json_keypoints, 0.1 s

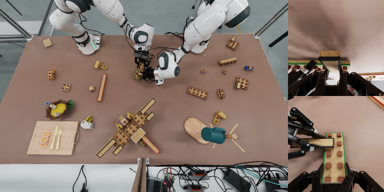R 224 -15 16, 48 -20 -85, -39 -92 -1, 64. L 301 -4 38, -32 -68 -66, 91 -41 -1, 32. Camera 827 28 939, -34 -2 -94, 0 100 -2
{"right": {"points": [165.5, 8.9, 118.3, 239.8, 24.0, 16.3, 207.4, -53.5, 15.8]}, "left": {"points": [339.4, 77.9, 117.4, 324.9, -14.5, 37.8, 277.9, 7.0, 38.3]}}

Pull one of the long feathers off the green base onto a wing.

{"right": {"points": [161.4, -2.5, 94.7, 224.2, -9.1, -9.6, 206.6, -48.6, -8.7]}, "left": {"points": [343.1, 82.0, 126.9, 314.6, -9.2, 53.5, 296.3, -1.2, 53.4]}}
